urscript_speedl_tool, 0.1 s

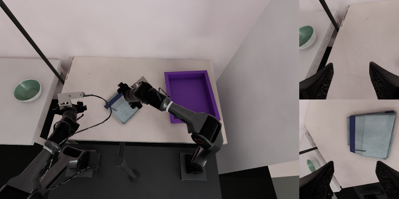R -102 720 389, -40 84 36, 64 53 -55, 69. L -378 768 369, -31 65 69, 95 20 24, 66. Camera 936, 2 89 46, 100 -2 0

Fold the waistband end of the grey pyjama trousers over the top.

speedl(in_tool([0.001, 0.004, -0.004, 0.00, 0.00, 0.00]), a=5) # right
rq_move(65) # right
speedl(in_tool([0.000, 0.000, 0.000, 0.00, 0.00, 0.00]), a=5) # left
rq_move(76) # left
